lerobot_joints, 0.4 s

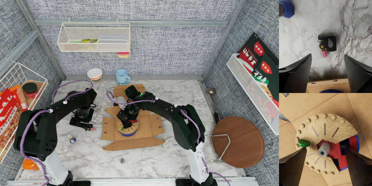R joints 39 122 97 -41 -25 -21, 329 38 71, 2 55 -83, 91 -35 -21, 76. L joints -11 105 74 -62 -22 -98, 324 279 64, 3 38 -93, 100 -6 1, 64. Camera -76 -17 806, 65 -2 -76, -2 -100 1
{"right_j1.pos": 39.2, "right_j2.pos": 122.5, "right_j3.pos": 97.0, "right_j4.pos": -41.3, "right_j5.pos": -24.7, "right_j6.pos": -21.2, "right_grip.pos": 89, "left_j1.pos": -11.0, "left_j2.pos": 105.1, "left_j3.pos": 74.0, "left_j4.pos": -61.9, "left_j5.pos": -22.1, "left_j6.pos": -97.8, "left_grip.pos": 75}

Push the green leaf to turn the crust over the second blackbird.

{"right_j1.pos": 42.9, "right_j2.pos": 118.7, "right_j3.pos": 92.1, "right_j4.pos": -35.6, "right_j5.pos": -14.9, "right_j6.pos": -17.4, "right_grip.pos": 90, "left_j1.pos": -11.0, "left_j2.pos": 105.1, "left_j3.pos": 74.0, "left_j4.pos": -61.9, "left_j5.pos": -22.1, "left_j6.pos": -97.8, "left_grip.pos": 75}
